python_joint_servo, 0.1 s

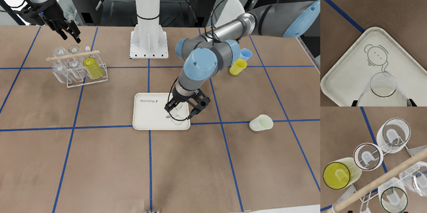R joints 25 -109 146 -83 107 95, 226 -368 230, 2 7 -100, -39 -92 -7, 74. L joints -43 -138 -82 -89 -124 -99, 543 113 136, -8 -8 -99, 67 -75 0, 72. Camera 807 4 704, -41 7 -91, 6 100 5
right.servo_j([0.434, -1.895, 2.556, -1.448, 1.865, 1.659])
right.gripper.move(0.074)
left.servo_j([-0.758, -2.406, -1.435, -1.553, -2.172, -1.731])
left.gripper.move(0.072)

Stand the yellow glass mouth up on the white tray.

right.servo_j([0.405, -1.915, 2.555, -1.468, 1.842, 1.683])
left.servo_j([-0.766, -2.398, -1.387, -1.602, -2.176, -1.724])
left.gripper.move(0.031)
